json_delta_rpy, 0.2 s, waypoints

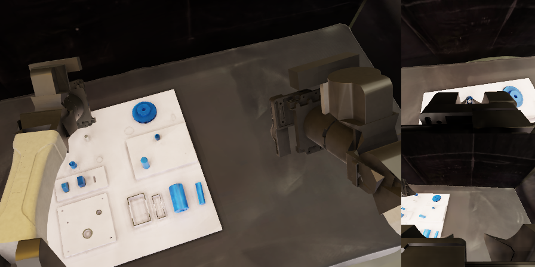R 339 -252 223, 75 0 -66, -1 -100 0, 74. L 593 132 63, 68 -9 -72, -14 -99 -1, 12. Camera 139 -5 766, 41 -14 -90, -33 -94 0

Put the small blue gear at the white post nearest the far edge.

{"right": {"position": {"x": -0.1, "y": 0.1, "z": -0.3}, "rotation": {"roll": 0.0, "pitch": 0.1, "yaw": 0.0}}, "left": {"position": {"x": -1.2, "y": 0.0, "z": -1.4}, "rotation": {"roll": -0.2, "pitch": 0.2, "yaw": 0.1}, "grip": 0.00}}
